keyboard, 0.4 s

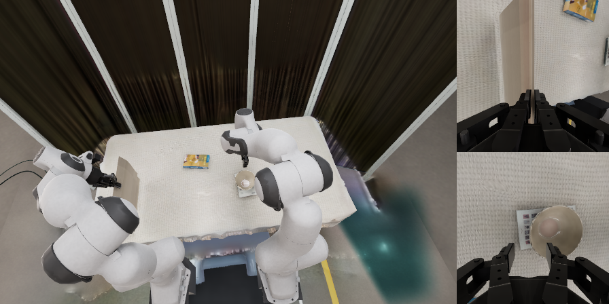R 55 1107 656, 2 98 -17, 11 -17 -98, 42. L -533 996 473, 46 89 5, 88 -46 10, 4. Camera 1256, -2 84 54, 100 3 0

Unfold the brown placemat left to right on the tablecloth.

R> x1 L> d53 f29 w6 k1 j7 x4
